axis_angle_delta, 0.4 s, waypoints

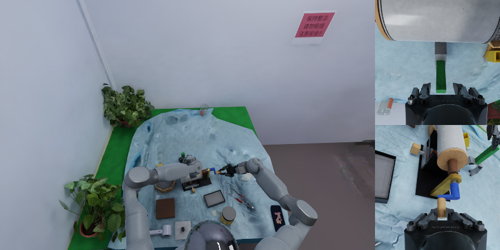R 589 -186 88, 28 65 -71, 85 18 50, 18. L 686 65 166, 68 17 -71, -25 97 0, 49. Camera -54 47 1345, 67 -1 -75, -5 -100 -2

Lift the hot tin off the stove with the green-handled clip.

right position: 0.1 0.1 3.6; rotation: 0.57 -0.63 0.52 0.3; gripper: 0.1
left position: -0.1 0.1 -0.1; rotation: 0.20 0.49 0.85 0.2; gripper: 5.0
